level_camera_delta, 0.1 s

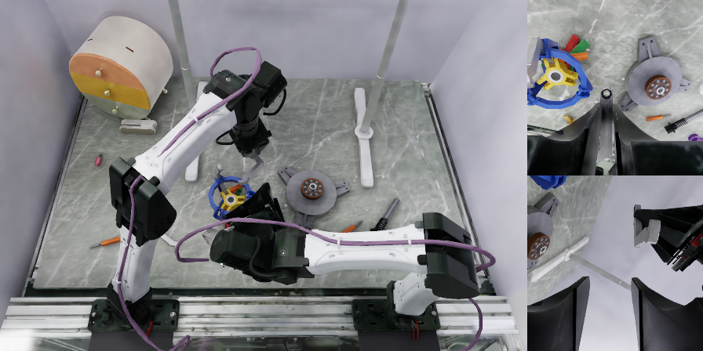R 34 743 383, -15 41 90, -42 -85 32, 44. L 0 745 506, 0 94 35, 87 -17 47, 13. Camera 954, 3 86 51, 100 -4 0

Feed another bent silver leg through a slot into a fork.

R500500500500500500501 L508511491497495504487
